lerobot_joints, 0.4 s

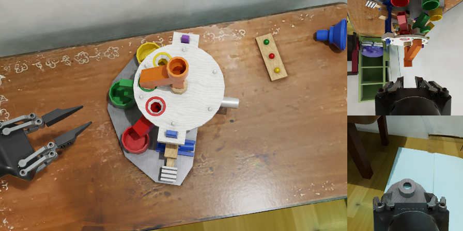R joints -57 12 -51 63 79 34 -23, 290 -572 -134, 65 26 -71, 38 -93 1, 75. L joints 28 -4 35 -113 109 17 -29, 445 145 265, 50 -85 -14, 86 51 0, 27. Camera 308 -7 864, 23 2 -97, 0 -100 -2
{"right_j1.pos": -57.5, "right_j2.pos": 11.8, "right_j3.pos": -51.4, "right_j4.pos": 62.6, "right_j5.pos": 78.5, "right_j6.pos": 34.2, "right_j7.pos": -23.1, "right_grip.pos": 74, "left_j1.pos": 27.5, "left_j2.pos": -3.6, "left_j3.pos": 35.3, "left_j4.pos": -113.0, "left_j5.pos": 109.2, "left_j6.pos": 17.1, "left_j7.pos": -29.0, "left_grip.pos": 27}

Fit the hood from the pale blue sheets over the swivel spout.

{"right_j1.pos": -55.0, "right_j2.pos": 17.9, "right_j3.pos": -50.6, "right_j4.pos": 56.7, "right_j5.pos": 77.0, "right_j6.pos": 32.0, "right_j7.pos": -23.7, "right_grip.pos": 75, "left_j1.pos": 27.5, "left_j2.pos": -3.6, "left_j3.pos": 35.3, "left_j4.pos": -113.0, "left_j5.pos": 109.2, "left_j6.pos": 17.1, "left_j7.pos": -29.0, "left_grip.pos": 28}
